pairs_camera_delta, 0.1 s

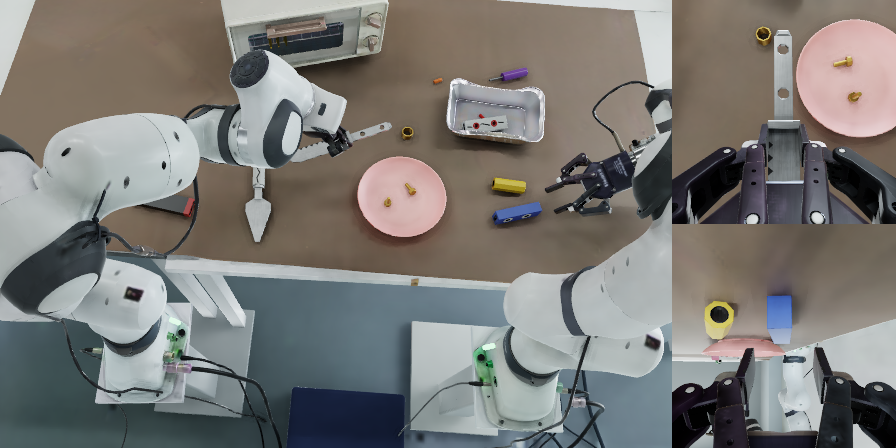R 473 -53 1177, -81 38 44, 22 90 -38, 48. L 15 -177 1137, 43 18 88, 34 87 -35, 30. Camera 1111, 2 -38 -92

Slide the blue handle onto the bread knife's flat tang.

R: position x=+0 y=-4 z=+1 rotation rx=+0.1 ry=+0.0 rz=-0.2 grip=+1 | L: position x=+0 y=+0 z=+0 grip=-29
